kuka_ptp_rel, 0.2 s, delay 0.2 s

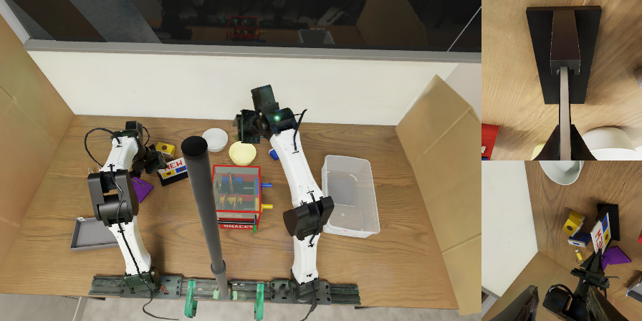R joints 21 116 135 -69 -22 105, 442 -13 323, 40 56 -72, -85 -7 -52, 34. L joints 11 118 97 -61 24 -105, 429 270 98, 18 -37 -91, 90 44 1, 4. Camera -112 -36 1008, 54 0 -84, 3 -100 2

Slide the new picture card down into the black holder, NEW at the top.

R: PTP_REL {A1 0.36, A2 -1.54, A3 -2.46, A4 -0.31, A5 0.36, A6 -4.89}
R: GRIP(35.0)
L: PTP_REL {A1 0.23, A2 0.28, A3 0.53, A4 -0.34, A5 0.55, A6 0.25}
L: GRIP(43.2)
